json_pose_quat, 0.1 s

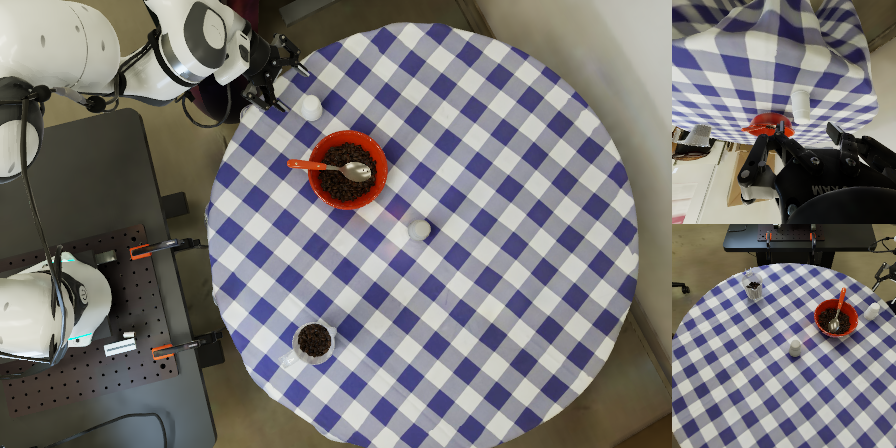R 518 294 93, 49 -46 -74, 68 73 0, 74. Camera 512 -52 1332, 1 6 -100, 97 -25 0
{"arm": {"position": [0.518, 0.294, 0.093], "rotation": [0.333, 0.343, 0.868, -0.132], "gripper": 0.074}}

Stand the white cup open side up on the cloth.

{"arm": {"position": [0.530, 0.286, 0.065], "gripper": 0.069}}
